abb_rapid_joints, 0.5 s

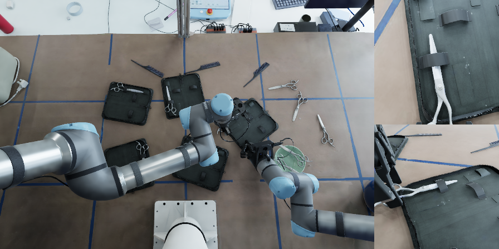R joints 8 -89 99 -39 51 67, 367 -292 18, 70 16 -70, 22 -98 -1, 0. L joints -25 -164 -42 -116 -106 -12, 455 -178 22, 5 -15 -99, -90 -43 2, 56. Camera 149 1 1041, 29 -1 -96, -3 -100 1
T_ROB_R: MoveAbsJ [7.6,-89.5,99.4,-39.4,50.6,67.4], vmax, fine, tool0;
T_ROB_R: g_MoveTo 0.3;
T_ROB_L: MoveAbsJ [-24.6,-164.1,-42.3,-116.4,-105.8,-11.5], vmax, fine, tool0;
T_ROB_L: g_MoveTo 56.0;

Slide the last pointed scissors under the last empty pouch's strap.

T_ROB_R: MoveAbsJ [7.5,-89.5,99.4,-39.8,50.7,67.2], vmax, fine, tool0;
T_ROB_R: g_MoveTo 0.0;
T_ROB_L: MoveAbsJ [-25.1,-168.8,-33.8,-120.9,-105.9,-11.4], vmax, fine, tool0;
T_ROB_L: g_MoveTo 46.0;
